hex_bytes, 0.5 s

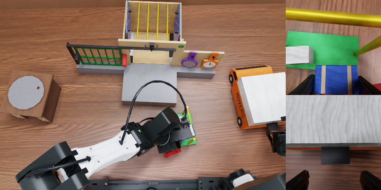R 438 788 144, -6 85 53, 99 0 12, 60. L 114 835 143, 59 79 14, 23 0 -97, 43. Camera 893, 0 94 33, 100 0 0

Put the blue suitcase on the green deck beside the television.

8008008008008008005BB80080080080080080095D
